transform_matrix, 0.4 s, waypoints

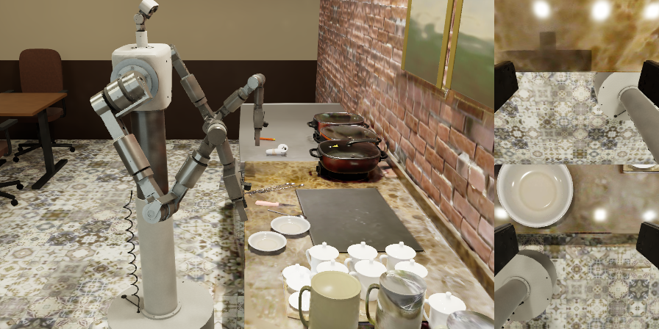R 399 -422 185, 28 1 -96, 1 -100 -1, 94. L 472 416 187, -3 0 -100, 0 -100 0, 94. Base. Head 0 39. Camera 396 -1962 922, 1 94 -34, 100 -1 0
right matrix: 0.961 0.008 0.278 0.399 0.006 -1.000 0.008 -0.422 0.278 -0.006 -0.961 0.185; gripper: 0.094
left matrix: 1.000 -0.001 -0.030 0.472 -0.001 -1.000 0.003 0.416 -0.030 -0.003 -1.000 0.187; gripper: 0.094
base: 0.000 0.000 0.000
head: 0.000 0.685

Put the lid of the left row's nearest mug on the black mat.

right matrix: 0.961 0.008 0.277 0.399 0.006 -1.000 0.007 -0.422 0.277 -0.006 -0.961 0.185
base: 0.020 0.002 0.025
